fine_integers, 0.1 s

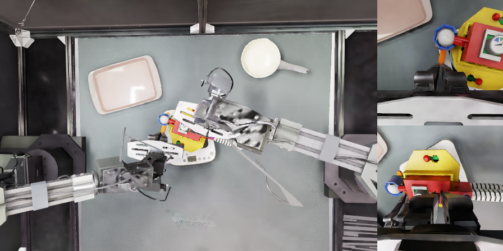R 118 12 122, -15 19 -97, -36 -93 -12, 0. L 93 121 71, 32 -1 -95, -10 -99 -3, 0. Camera 149 -1 773, -3 6 -100, 0 -100 -6
11802,1213,12240,-29233,5288,2724,0,9329,12064,7121,-30830,1632,-5135,0

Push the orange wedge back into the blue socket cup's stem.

12272,202,10365,-29699,5555,2695,0,10696,12036,7355,-30813,1431,-5368,0
